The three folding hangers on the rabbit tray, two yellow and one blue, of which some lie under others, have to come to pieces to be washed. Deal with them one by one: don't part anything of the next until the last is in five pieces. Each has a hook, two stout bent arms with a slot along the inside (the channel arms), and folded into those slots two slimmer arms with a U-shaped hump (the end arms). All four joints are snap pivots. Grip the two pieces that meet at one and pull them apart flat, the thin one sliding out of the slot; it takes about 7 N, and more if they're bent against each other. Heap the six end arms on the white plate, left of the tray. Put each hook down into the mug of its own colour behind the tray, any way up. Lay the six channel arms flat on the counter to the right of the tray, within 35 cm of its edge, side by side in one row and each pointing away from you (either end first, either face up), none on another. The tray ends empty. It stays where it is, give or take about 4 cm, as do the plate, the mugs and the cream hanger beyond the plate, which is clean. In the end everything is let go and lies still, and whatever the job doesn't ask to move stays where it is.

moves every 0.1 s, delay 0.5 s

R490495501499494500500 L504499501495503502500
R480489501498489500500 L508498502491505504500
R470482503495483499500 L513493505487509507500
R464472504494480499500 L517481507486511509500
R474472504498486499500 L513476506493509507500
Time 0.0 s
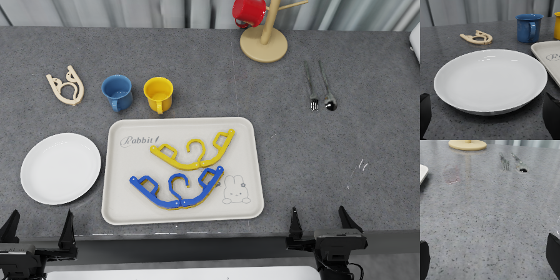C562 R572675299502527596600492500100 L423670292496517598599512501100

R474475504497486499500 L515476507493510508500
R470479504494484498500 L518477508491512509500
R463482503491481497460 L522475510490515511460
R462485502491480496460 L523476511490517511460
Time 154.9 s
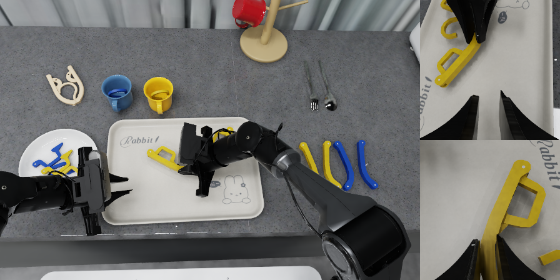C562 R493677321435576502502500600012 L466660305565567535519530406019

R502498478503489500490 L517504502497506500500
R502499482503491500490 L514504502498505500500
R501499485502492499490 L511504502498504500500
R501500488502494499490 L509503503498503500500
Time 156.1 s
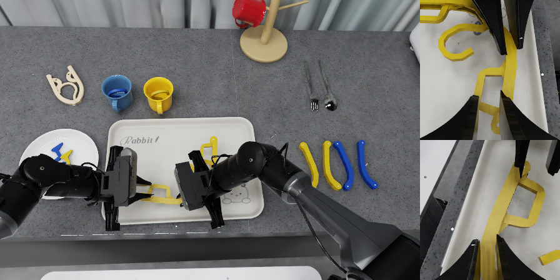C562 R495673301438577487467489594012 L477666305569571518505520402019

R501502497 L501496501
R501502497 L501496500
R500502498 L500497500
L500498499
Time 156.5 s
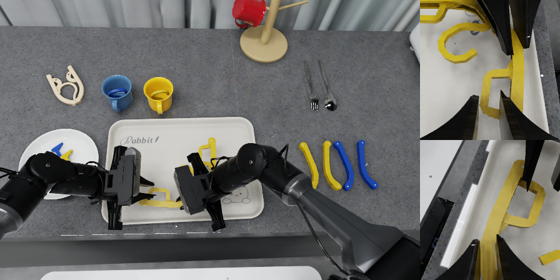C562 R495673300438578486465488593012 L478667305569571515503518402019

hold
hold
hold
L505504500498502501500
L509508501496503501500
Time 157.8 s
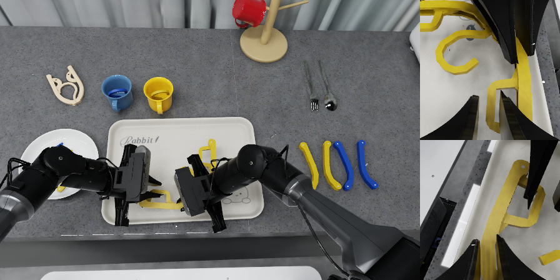C562 R495673299439578486464489593012 L482669306569572510498515401019

L500501499500500501480
L500501499500500501480
L500501499499500501493
L500501499500500500494
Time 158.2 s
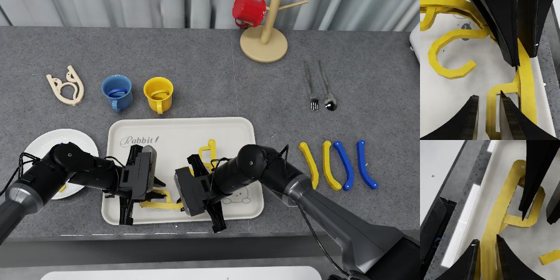C562 R495673299439578486464489593012 L483671307568573506496513401019

L500501499500500500494
R503503495499498499490 L497502503502500501494
R506506490498496497490 L495502507504499502494
R509508486497494496490 L492503511505499503494
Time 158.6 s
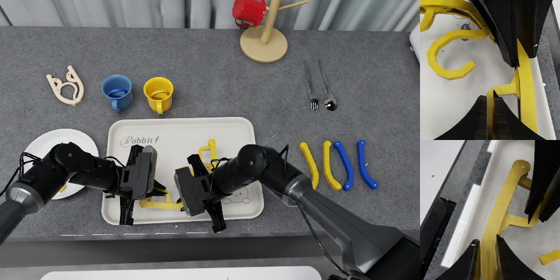C562 R495673299439578486464488593012 L484671306568573506496513401007

R512510482496492495490 L489503515506498503494
R515512478495490494490 L488503518508497504494
R518514474494488493490 L485503522510497505494
R517513475494489493490 L475501524509492504494
R514511481495491494490 L466499526507488502494
R508504492499495497490 L461497519503485500494
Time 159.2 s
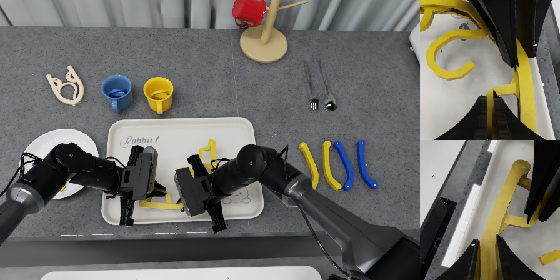C562 R495673299439578485464489593012 L484672306568573506495512401007

R505501496502496499490 L457497515501484499494
R504501497502496499490 L467497510500487499494
R506499496506493499490 L467497510500487498494
R507498496510490499490 L464497511500485498494
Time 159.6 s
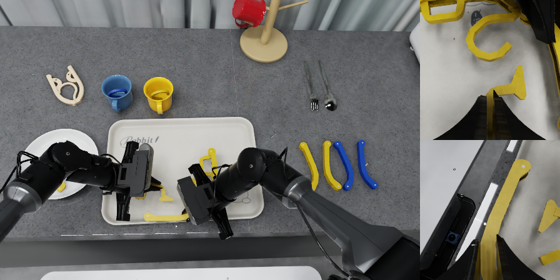C562 R499676293444579477456495590012 L479673311565575513499518402007

R506498496509491500490 L469497509500487498494
R506498498511491500490 L467497509500487498494
R507498499512490500490 L463497510500485498494
R506499500511492500490 L469498508500488498494
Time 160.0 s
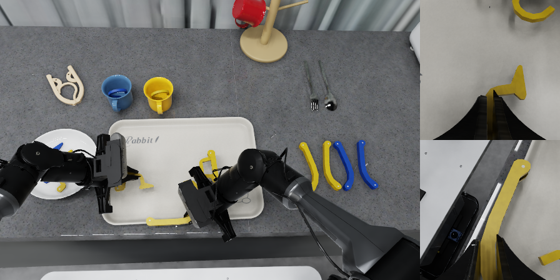C562 R499676292445580476453494588012 L467672316562575524515519403007

R505499500509492500490 L468498509500487498494
R505500500509493499490 L464497510500486497494
R504500501508495499490 L470498508500488497494
R504500501507495499490 L468497509500487497494
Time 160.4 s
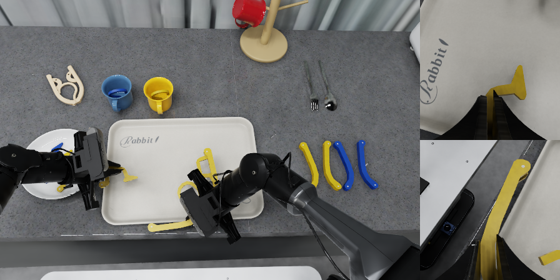C562 R501675291447582478444485582012 L456671319559574533530519406007

R504500502507496499490 L464497510500486497494
R504501503506496499490 L470498508500489497494
R503502503504498499490 L467498510500489497494
R502502503503498499490 L464497512500488497494
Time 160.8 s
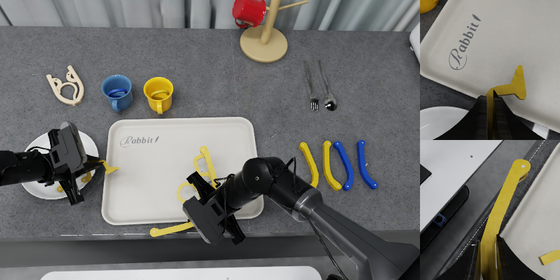C562 R502674290447583481438478575012 L445670323554573542544518412007

R502502503503499499490 L469497511500490497494
R502502503 L467497511500489497494
R502502503 L464497512500489497494
R501501502 L469497510500490497494
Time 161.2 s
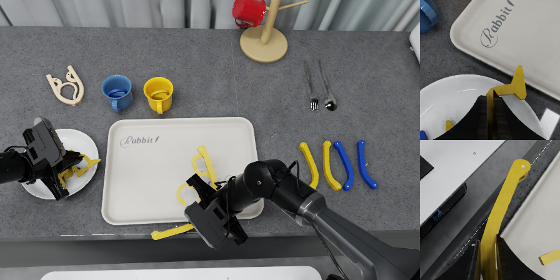C562 R502673289448584483434474571012 L434669325549571549556517419007

L470503511499491496494
L472507511498492495494
L477507509498494495494
L487511506497497495494
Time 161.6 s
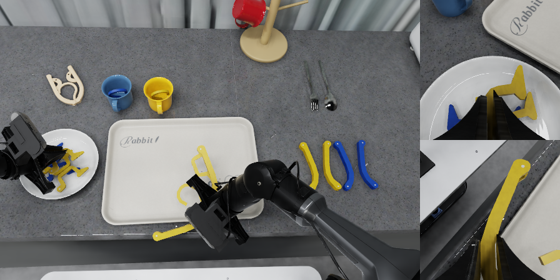C562 R503674289449584483433473569012 L424668328545571555566516426007

L495513504496499495494
L499514502496500495494
L500509501497500497494
L501507501498500497494
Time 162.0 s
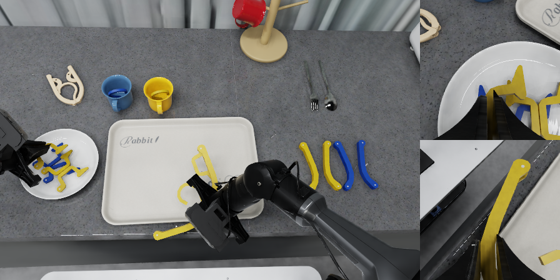C562 R503674290449585484433473569012 L414670332541570558573512433007

L501506501498500497494
L501506501498500497494
L501503501
L501503501499501498494
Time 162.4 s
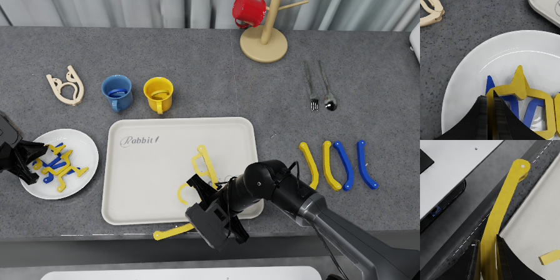C562 R503674290449585484433473569012 L412675333543572555575505434007

L502504501
L503505501499501498494
L503503500
hold
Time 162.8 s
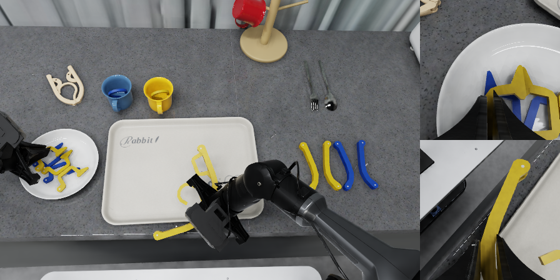C562 R503674290449585484433473569012 L411678333545572553575502434007

hold
hold
hold
hold
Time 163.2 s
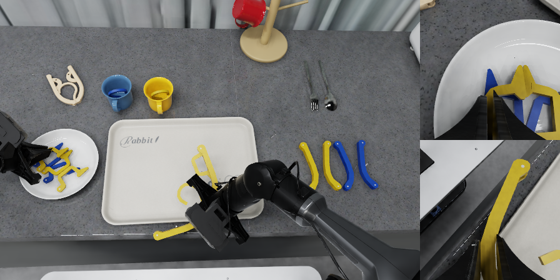C562 R503674290449585484433473569012 L412680333546572551575499434007

hold
hold
hold
hold
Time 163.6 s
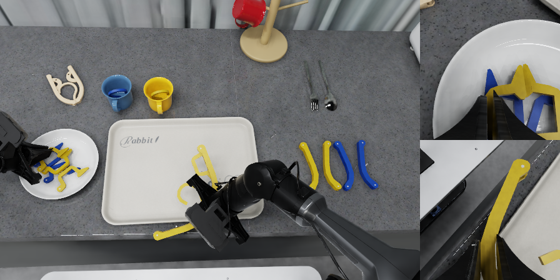C562 R503674290449585484433473569012 L412680334546572551575499434007

hold
hold
hold
hold
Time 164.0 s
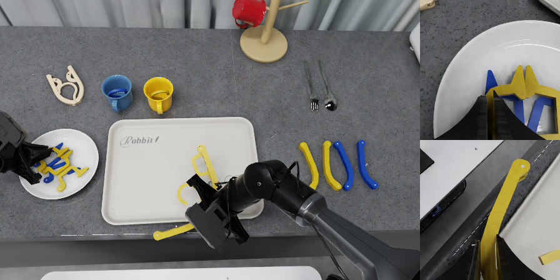C562 R503674290449585484433473569012 L412680334546572552575499434007

hold
hold
hold
hold
hold
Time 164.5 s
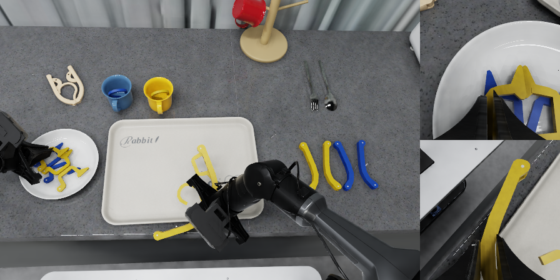C562 R503674290449585484433473569012 L412680334547572551575499433007

L499500500500500500515
L500500500500500500514
L500500500500500500510
hold
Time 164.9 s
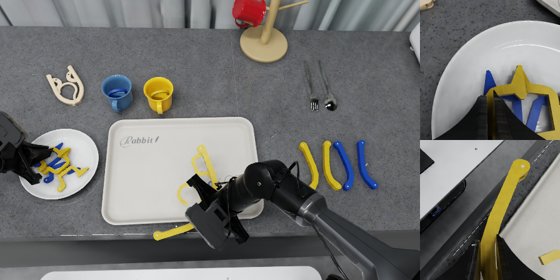C562 R503674290449585484433473569012 L412680333547572551575499433007

hold
hold
hold
hold
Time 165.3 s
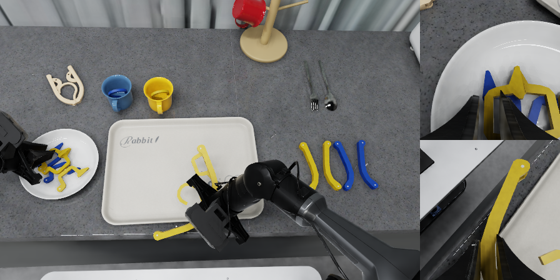C562 R503674290449585484433473569012 L412680333547572551575499433019

L498488496503499502500
L498477492506498504500
L511471487508502506500
L523472483508507508500
L533481482505511507500
L539489483503514507500
L529495488502511505500
L529496489502511505540
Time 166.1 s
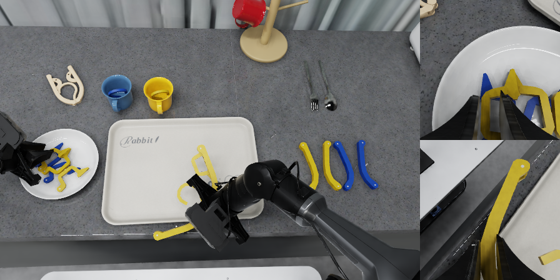C562 R503674290449585484433473569012 L413676332545571554575503434020

L532496489502513505540
L527497491502511505533
L528497491502512505513
L531497490503514505500
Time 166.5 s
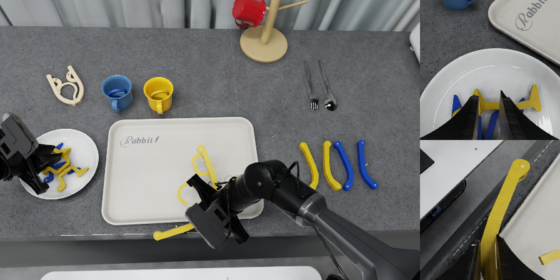C562 R503674290449585484433473569012 L423669327547570553565513426020

L526498492503512505500
L528497491503513505500
L532496491504514505500
L526497493503512504500
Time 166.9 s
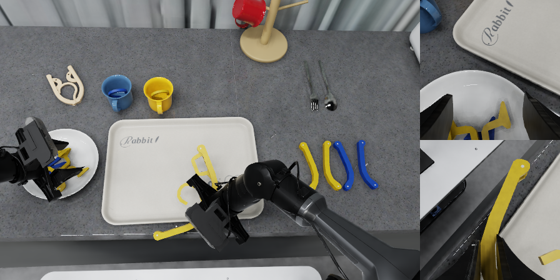C562 R503674290449585484433473569012 L434666323551571548553518417065

L527495494504513504500
L531494494505515505500
L526494496505513504500
L527493496505513504500
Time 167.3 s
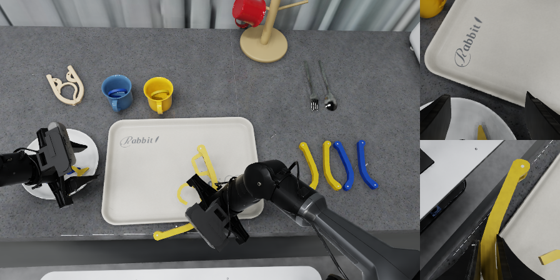C562 R503674290449585484433473569012 L445665319556572541538522410066

L531493496506515504500
L526494498505512504500
L528494497505513504500
L532495497505515504500
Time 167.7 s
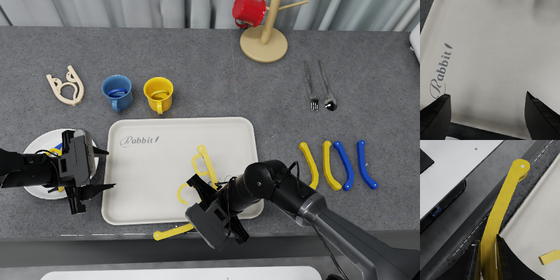C562 R503674290449585484433473569012 L456663315560573533521525406066

L527497499505512503500
L529497499505512502500
L533495498506513503500
L528496500506511502500
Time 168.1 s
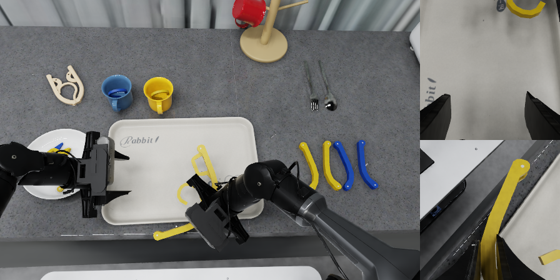C562 R503674290449585484433473569012 L466661311563574525503530405066

L527498501505510502500
L526500502504509502500
L525501503504509502500
L517501505504505502500
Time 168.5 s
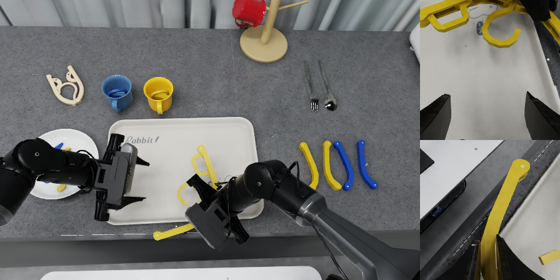C562 R503674290449585484433473569012 L476659307565574516485533407066

L514503507503503501500
L513504507503502501500
L513505508502502501500
L512504508502501501500
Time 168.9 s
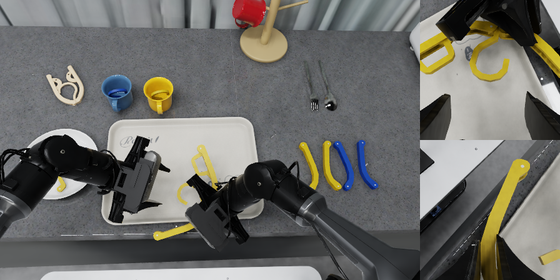C562 R503674290449585484433473569012 L485658304565575508471535411066

L508502509503500501500
L507503509503500501500
L507503509
L509505509502500501500
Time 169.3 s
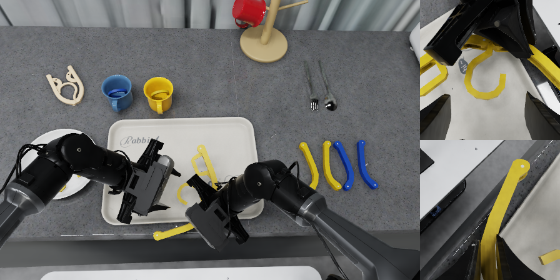C562 R503674290449585484433473569012 L490659303565576503464534413066

L509505509
L507503510503499500500
L505500510504499500500
L504499511504498500500
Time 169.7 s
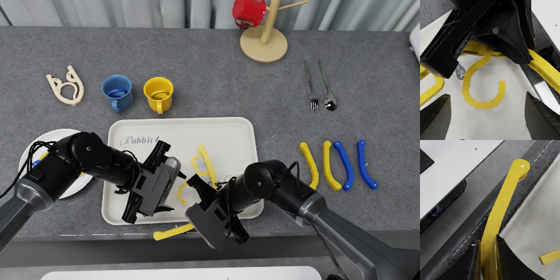C562 R503674290449585484433473569012 L492661303564577500461532414066

L503498511504498500500
L502499511504498500500
L502499510504498500500
L502499509503498500500
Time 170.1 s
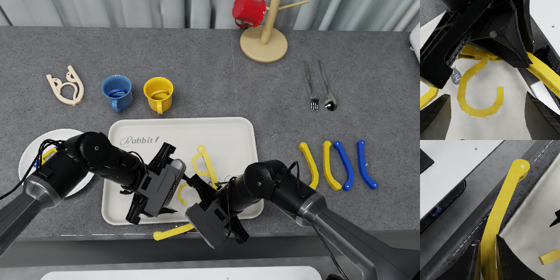C562 R503674290449585484433473569012 L494663302563577497459530414066

L502499507503498499500
L501499504
hold
hold
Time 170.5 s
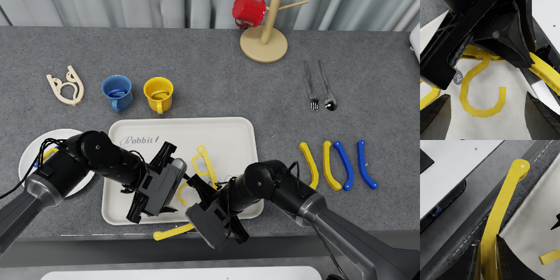C562 R503674290449585484433473569012 L494663303563578498459531414066

hold
hold
L504505498498501501500
L508510498497503502500
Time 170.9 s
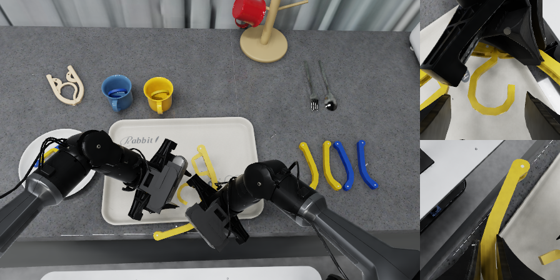C562 R503674290449585484433473569012 L494662305563578501460533414066

L510512498496503502500
L510512500497503502500
L509510500497503501500
L508508500498502501500
L505504500
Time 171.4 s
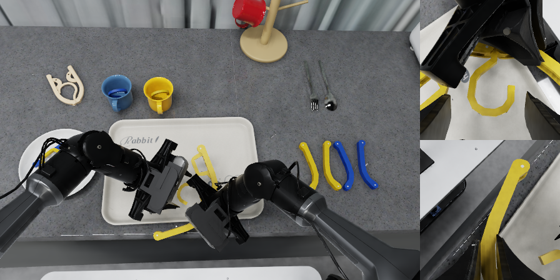C562 R503674290449585484433473569012 L495663304563578500460533415066

L504500501
L502498501
L502498500
L501498501500501500460
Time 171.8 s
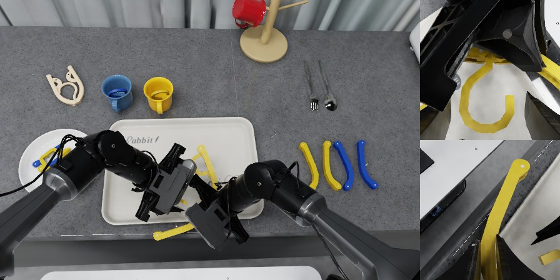C562 R503674290449585484433473569012 L498668304561579495456528414066

L501498501500501500460
L501499500500501500460
L500499499500500500460
L500499499500500500460
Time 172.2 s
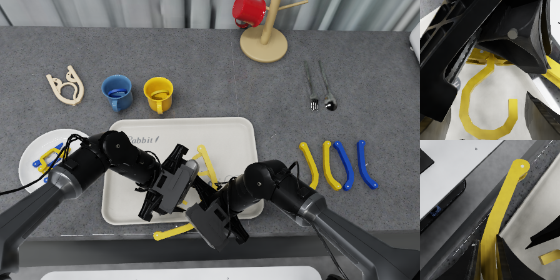C562 R503674290449585484433473569012 L499669304561579495456528415066

L500499499500500500460
R503503495497500499490 L498498504501499500490
R507506491495499497490 L496498510503498500490
R509509488494499496490 L494497513504497500490
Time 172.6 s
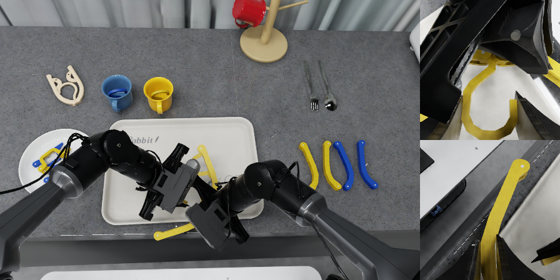C562 R503674290449585484433473569012 L499669304561579494456528415046

R511511483492498494490 L493497516505496500490
R511511483492498494490 L493497515505496500490
R513512481490498493490 L491497517505496501490
R515514479489498492490 L490496520506495501490
R517515477488498492490 L489496522507494501490
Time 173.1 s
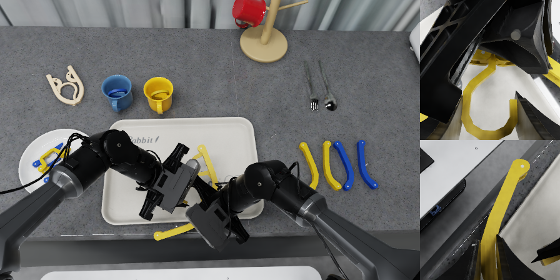C562 R503674290449585484433472569012 L499669304561579494456528415046

R516514479489498492490 L490496521507495500490
R511509485492499494490 L492496516505496500490
R508506490494499496490 L494496512504497500490
R508507489494499496490 L494496512504497500490
R508507488494499496490 L494497512504497500490
R507505491495499497490 L495498509504498500490
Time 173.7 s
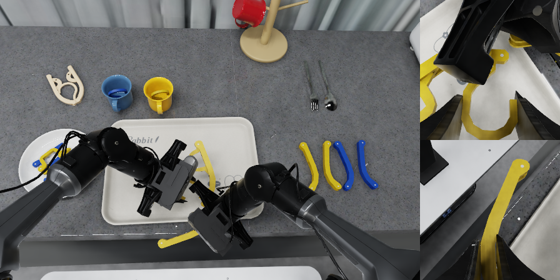C562 R506676286453586478431479569012 L497668308560580498457530415046

R506504493496499497490 L496498508504498500490
R505503494496500497490 L496498506503498500490
R504503495497500498490 L496498506503498500490
R504503495497500498490 L496498505
